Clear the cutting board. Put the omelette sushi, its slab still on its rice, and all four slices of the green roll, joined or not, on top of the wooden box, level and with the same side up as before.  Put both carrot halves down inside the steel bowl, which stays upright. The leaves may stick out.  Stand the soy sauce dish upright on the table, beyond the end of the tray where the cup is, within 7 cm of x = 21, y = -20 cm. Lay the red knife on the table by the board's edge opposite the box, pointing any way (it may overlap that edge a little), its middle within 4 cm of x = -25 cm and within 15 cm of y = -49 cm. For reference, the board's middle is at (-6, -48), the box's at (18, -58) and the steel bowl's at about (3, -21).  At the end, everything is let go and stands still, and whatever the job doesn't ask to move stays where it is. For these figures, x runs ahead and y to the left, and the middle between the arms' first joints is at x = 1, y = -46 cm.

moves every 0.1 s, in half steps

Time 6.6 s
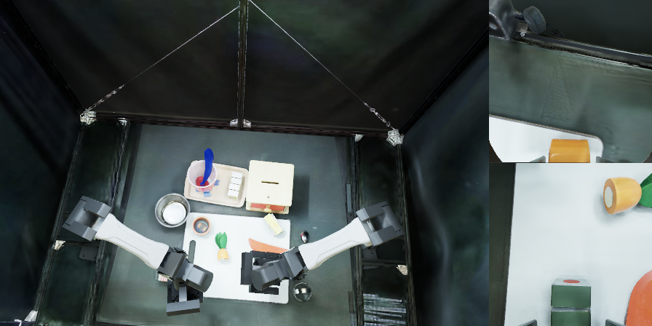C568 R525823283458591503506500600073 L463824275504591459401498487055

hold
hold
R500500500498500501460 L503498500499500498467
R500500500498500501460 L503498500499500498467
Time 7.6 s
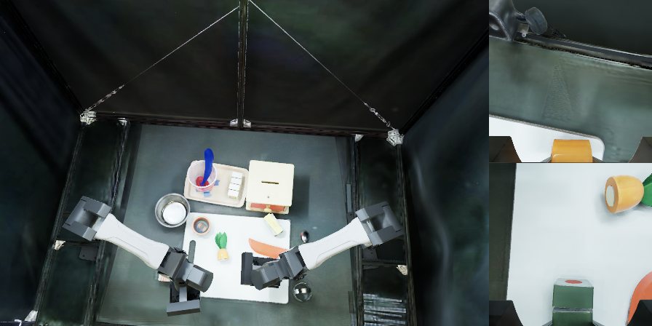C568 R525823283458591502506500600034 L463823275504591459401498487037

R471430488493500514490 L537420494494498487490
R467412499495502515490 L549404508493484485490
R463398506493506516490 L553400526491470484490
R467394526495510515490 L520428554494456492490
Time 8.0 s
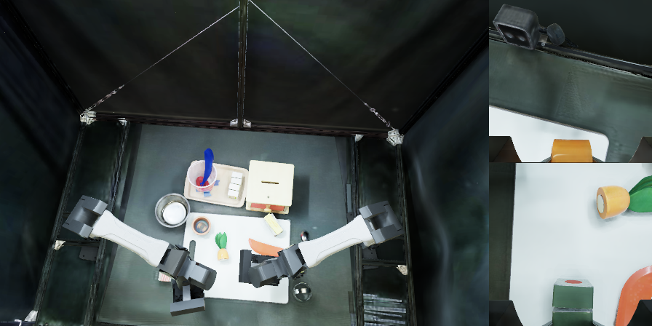C568 R524817285460592504508499600034 L467815276508590458402500480037

R467394536495512515490 L499446569495448497490
R465402551495516515490 L484456571495446497490
R465410561495518515490 L479470568496446498490
R469426544495514515490 L485476550497458500490
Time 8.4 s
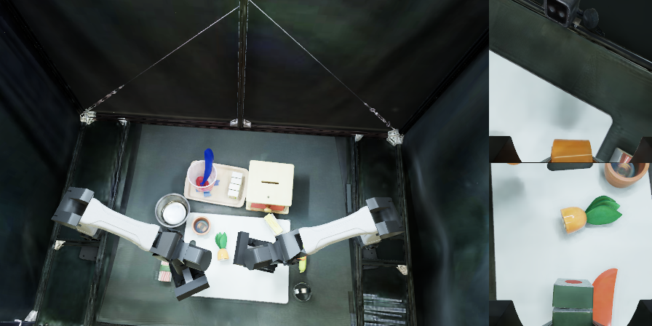C568 R521809295461592508518499598034 L465811286519590460410499456037

R474428546497514515490 L486474549497458497490
R475424550496516514490 L487472550496456495490
R477426544497514515490 L489474546496462495490
R473424552497514518490 L489472549496460493490
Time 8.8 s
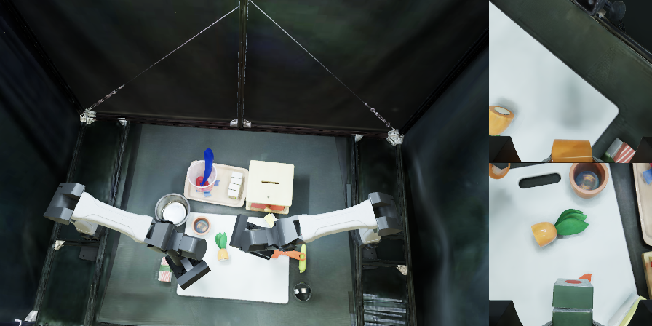C568 R519804303461592511527500596034 L463810291525590464419498441037

R479422555497516515490 L486474551496456493490
R481426548499514514490 L485476547498462494490
R479424552499516517490 L489474549496460493490
R484426558500516516490 L487478553496456493490
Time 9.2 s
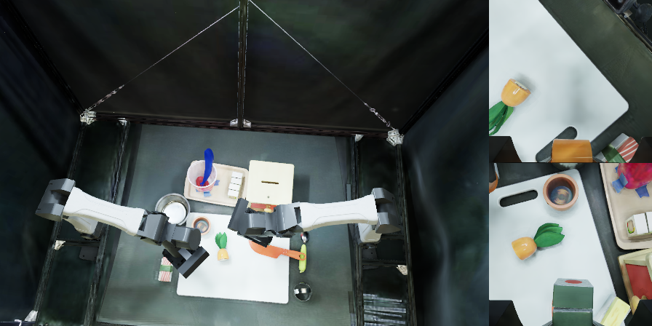C568 R518798313462591515536500593034 L461808298533589469433499425037

R487434550500514513490 L486480546498462494490
R489430554500514513490 L486478549498460494490
R491430557500516513490 L486478551498456494490
R490438550500514513490 L485480547499462493490
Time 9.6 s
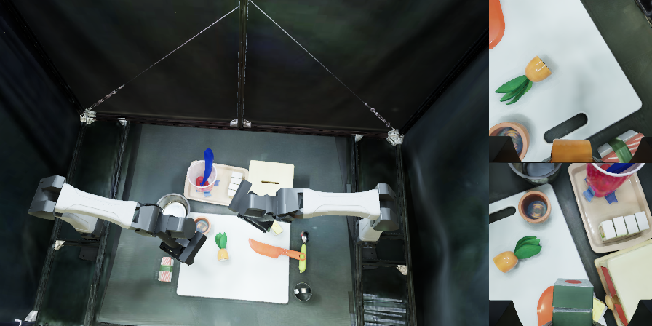C568 R518792324463591519546500589034 L458807305539589476449499414037

R493440556500516513490 L485480550499460493490
R498440559501516510490 L484480553498456491490
R495446549501514510490 L486482546498462491490
R494446555502514509490 L486480549499460493490
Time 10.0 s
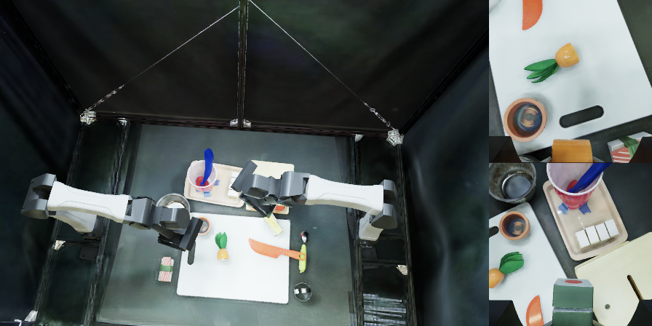C568 R519785333463590523554501584034 L456806311544588484466499406037

R500450558501516507490 L483482551499456493490
R499458551501514507490 L485484547499462493490
R500470558502516509490 L480484551499458493490
R502482561502518506490 L477484556499454493490
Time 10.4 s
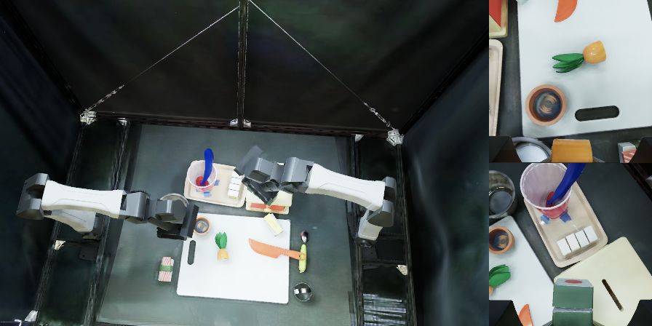C568 R520782343465590526562501578034 L454805318548587492485499401037

R508508559500520500490 L474486565499446493490
R514528551499518496490 L473486567499444493490
R508536528499512498490 L472494566499442496490
R505542512499508498490 L472500563500444497490
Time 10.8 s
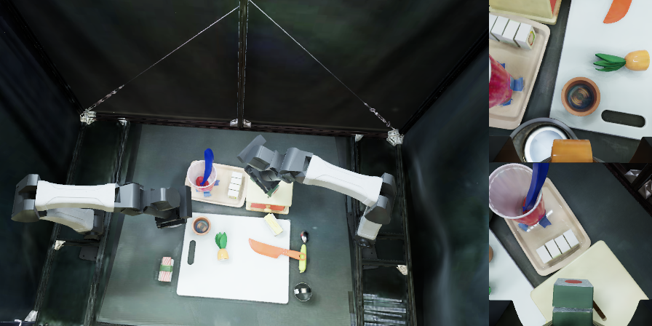C568 R522786351469591528569501573034 L452804327550587506513499401037

R503530503 L477500544500458497490
R501512502 L477504538500464497490
L480506535500466497490
L483508536500466497490
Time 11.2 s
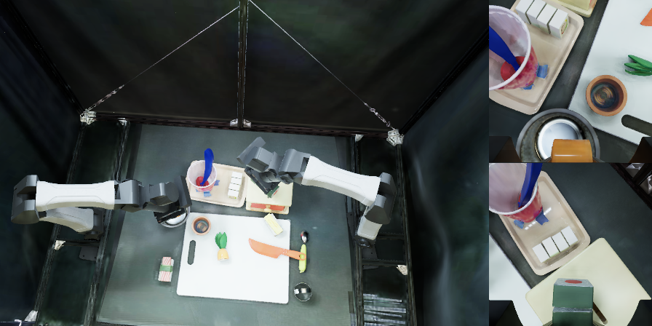C568 R523789351470591528569500573034 L449806332546587515531500405037

L488504529502474496490
L491504521500480494490
L492508515500486494490
L492510512502488496490
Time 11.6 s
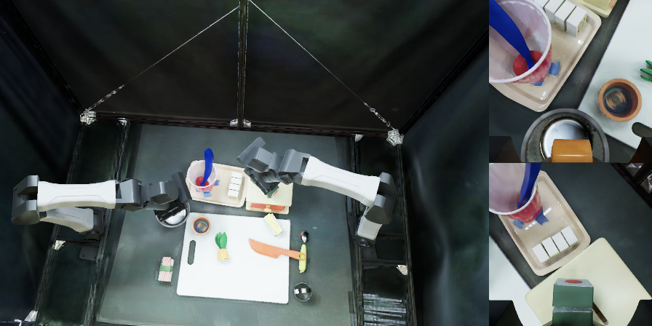C568 R523790351470591528569500572034 L449808335545587519539500408037

L492510509502488496490
R500496500 L493510511502488496490
R500496500 L495508510502490496490
R500496500 L495502507500494497490
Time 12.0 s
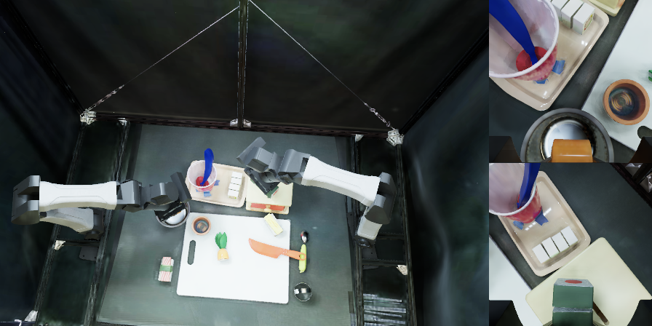C568 R523790351470591528570501572034 L448811335545587521542500409037

R500496500 L495498507500496497490
R501496502 L495498507
R500496500 L495498507
L495498507
L495496504
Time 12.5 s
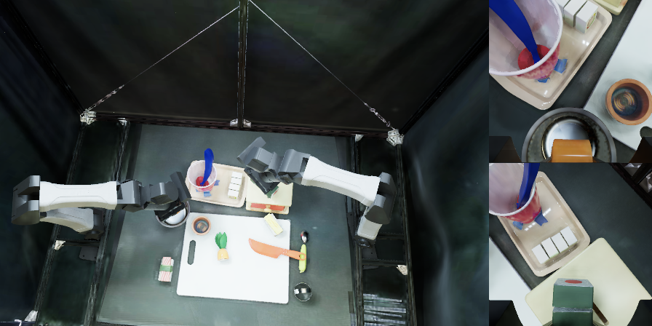C568 R523790351470591529570501571034 L448811336545587521543500410037

L498494501
L501494502
hold
hold
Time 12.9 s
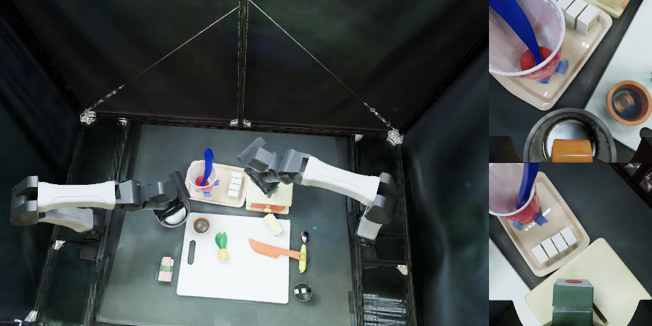C568 R523790351470591529570500571034 L448810336546586522544499410037

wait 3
R502510499 L503524500
R500520500 L504542502
R503526497 L498550501
R503526497 L497550500498500507490
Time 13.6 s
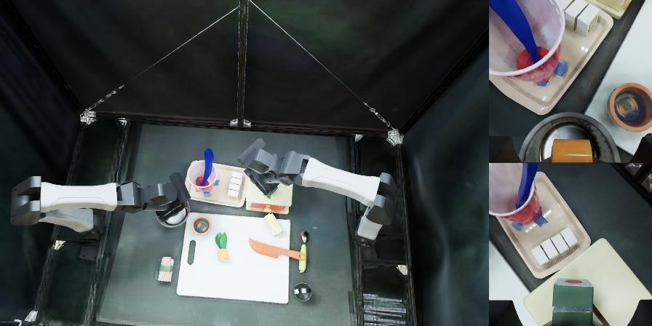C568 R522792351469591529570501571034 L449815336549584522544498410037

R503522497 L501546502498500507490
R502516499 L501544502498500507490
R502514499 L500538500498500507490
R502512499 L499534498498500507490
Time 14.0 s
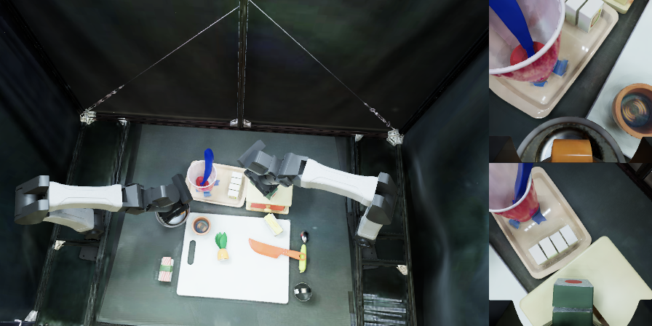C568 R522795351470591529570501571034 L450820337549584523544498410037

R502508499 L499526498498500507490
R502506499 L500526500498500507490
R502506499 L504526502500502506490
R502508499 L504528502498502507490
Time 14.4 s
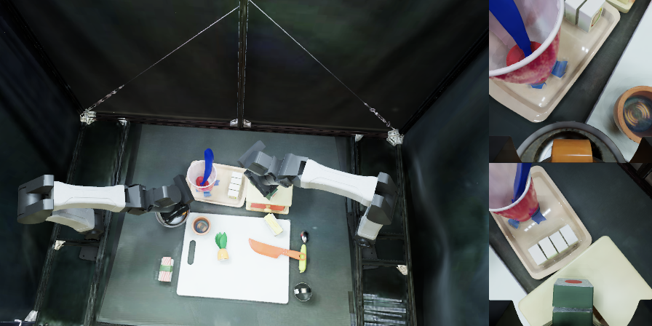C568 R522796351469591529570501571034 L451822337549584523545498411037

R502508499 L500524500499502508490
R502506499 L497520500499502508490
L499514498500502506490
L499514498
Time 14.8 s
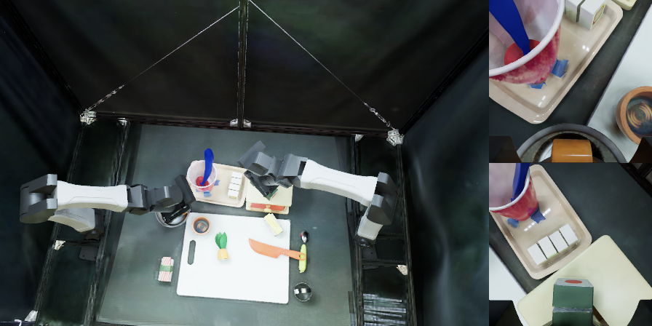C568 R523796351470591529570501571034 L452823338548585523545499411037

L496514498500502506490
L496514498498502507490
L496512498
L499506498
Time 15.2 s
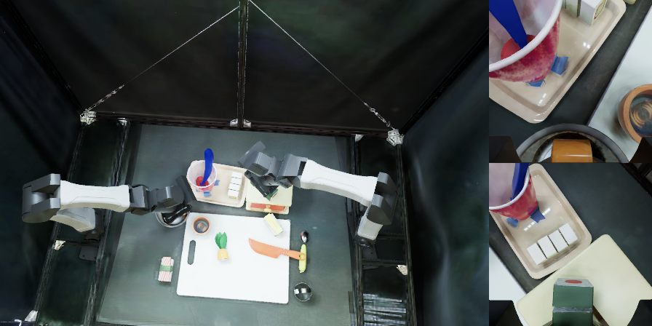C568 R523797351470591529570501571034 L451825337546586522545499411037

hold
hold
hold
R500500500500500500527 L500498500500502500517
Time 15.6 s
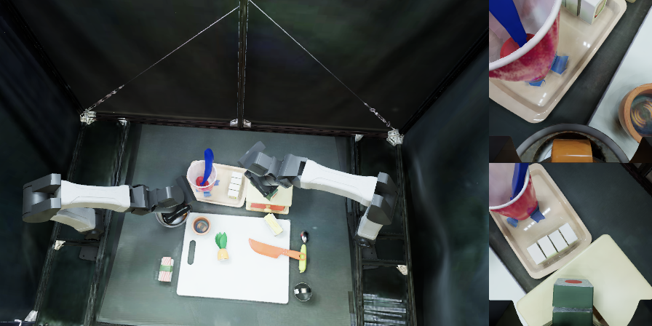C568 R523797351470591529570501571036 L451825338546586522545499411038

R500500500500500500527 L500498500500502500517
R500500500500500500521 L500498500500500500514
hold
hold
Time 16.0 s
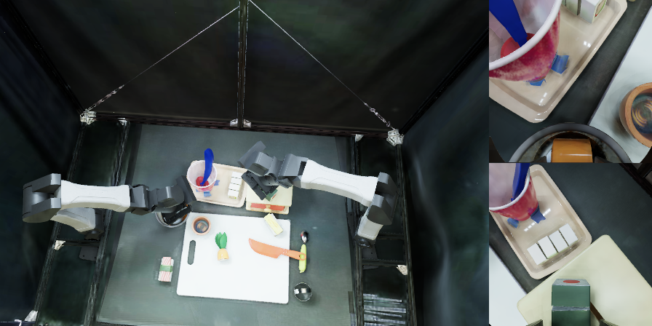C568 R523796351469591529570501571061 L451825338546586522544500410052

L502498499
L503498500
L503498500
R492472499503498503500 L517464499501500492500
R482442500504498507500 L531430500503502485500
R484406500505498509500 L537410500503506485500
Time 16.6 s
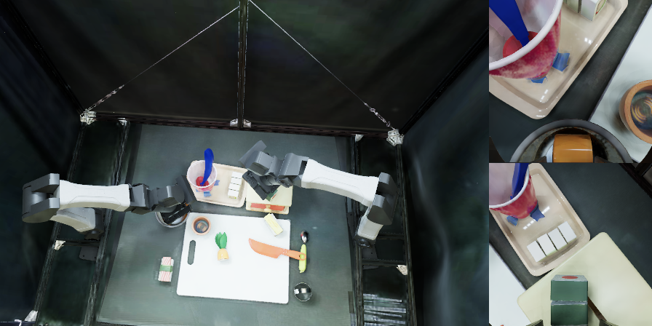C568 R524795351471591529570500571060 L450824338543587522544500410052

R482380500505500512500 L538400499502508487500
R501416473506504510500 L529412494502512490500
R514462449506506508500 L525422492501516492500
R528494434504510502500 L523430491501518492500
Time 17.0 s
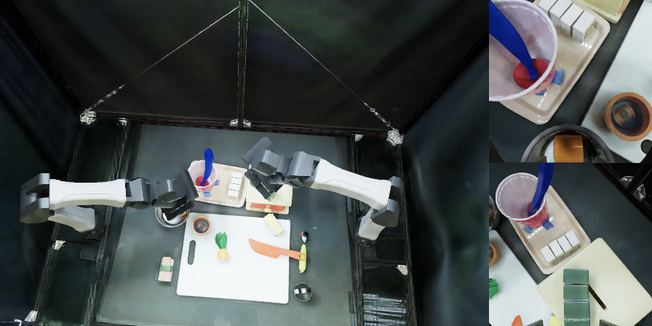C568 R524780346465588532570501571060 L453811337545587520541500409052

R535518433505514503500 L527436488501524492500
R536534438508518506500 L529442488502528493500
R533540440509518508500 L527450485502530496500
R532542442509520508504 L528458484502530499500
